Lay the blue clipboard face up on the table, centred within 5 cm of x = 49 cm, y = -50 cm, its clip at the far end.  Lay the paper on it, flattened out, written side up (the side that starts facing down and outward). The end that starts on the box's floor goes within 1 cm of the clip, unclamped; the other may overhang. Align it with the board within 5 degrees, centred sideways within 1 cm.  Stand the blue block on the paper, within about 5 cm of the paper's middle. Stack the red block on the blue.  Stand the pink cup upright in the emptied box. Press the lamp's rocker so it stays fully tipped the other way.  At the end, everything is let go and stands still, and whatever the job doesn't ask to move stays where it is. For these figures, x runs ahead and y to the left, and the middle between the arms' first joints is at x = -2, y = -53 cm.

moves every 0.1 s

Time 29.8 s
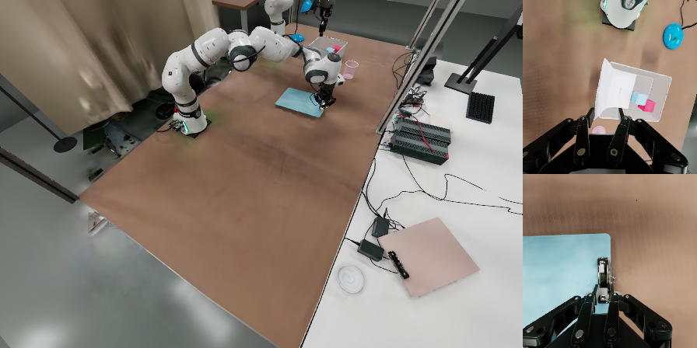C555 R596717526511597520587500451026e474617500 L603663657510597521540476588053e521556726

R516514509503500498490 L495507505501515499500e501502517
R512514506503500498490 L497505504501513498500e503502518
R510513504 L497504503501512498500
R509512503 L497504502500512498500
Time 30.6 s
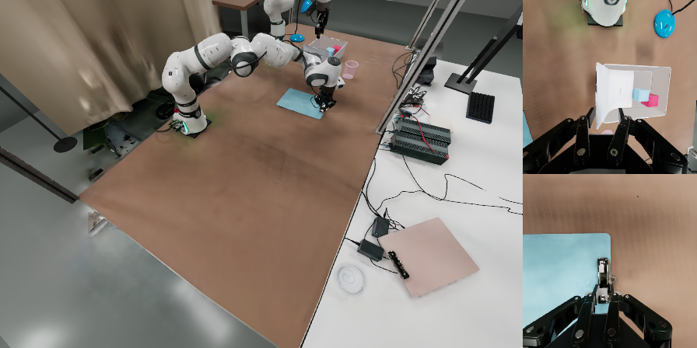C555 R597722527511597520587500452026e475623501 L601667658513597522555474580053e522556730

R508505503 L502498500499504498500
R507505503 L501498500499503498500
R507505503 L501498500499502498500
R506505503
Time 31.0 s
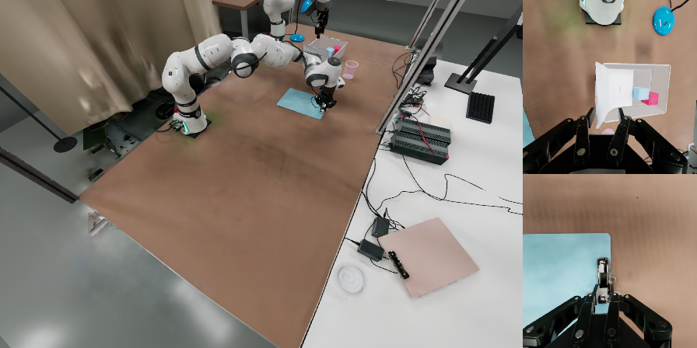C555 R598722528512597521587500452026e475624501 L601666658514597521556474578053e523556732

R505504501
R503502500
R501502500
R500502500
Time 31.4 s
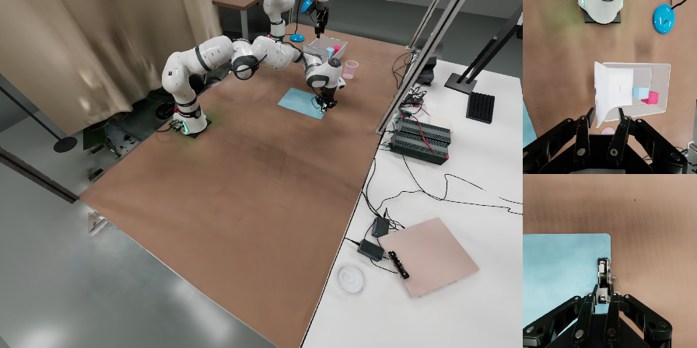C555 R600722528513597523587500451026e476626500 L601666658516597520557474578053e522557733

R499502500
R499502500
R499502500
R499502500
R499502500
R499502500
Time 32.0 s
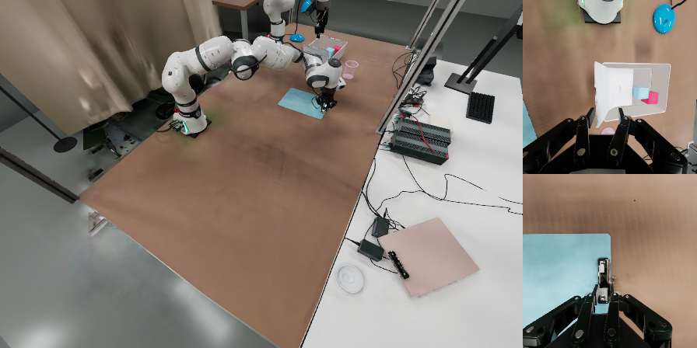C555 R600722528513597523587500451026e476626500 L601666658516597520557474578053e522557733

R499502500
R499502500
R499502500 L495511495505500497500
R499502500 L489521490510501494500
R499502500 L484531486514501491500
R499502500 L481537483515501490500
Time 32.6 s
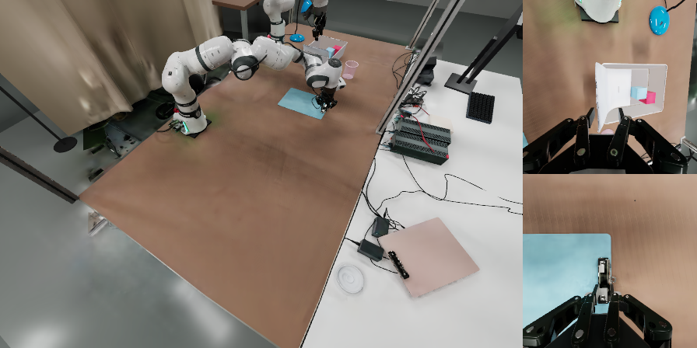C555 R600722528513597523587500452026e476626500 L598671657522593528556464575053e524556729

R499502500 L487529486511500493500
R499502500 L494529492508500495500
R499502500 L501526498506499497500
R499502500 L504522501505499498500
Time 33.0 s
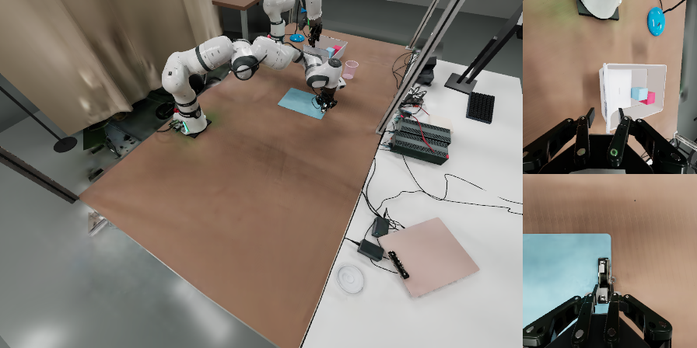C555 R600722528513597523588500452026e476626500 L595679655528589535554455571053e528555720

R499502500 L504520503503499499500
R499502500 L504517503
R499502500 L505515504
R499502500 L505513506
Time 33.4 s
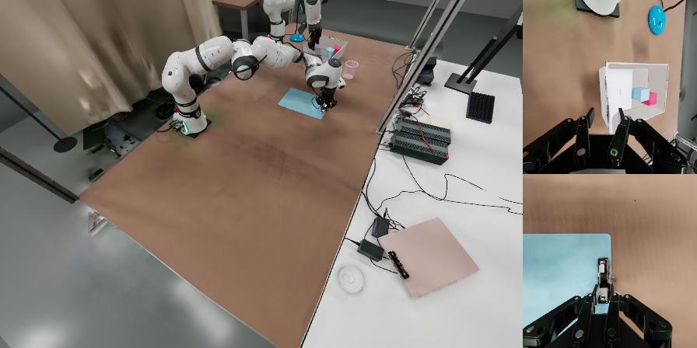C555 R600722528513597523588500452026e476626500 L596684655528588537554453570053e530555716

R499502500 L506512507
R499502500 L505511507
R499502500 L505511506
R499502500 L505509506
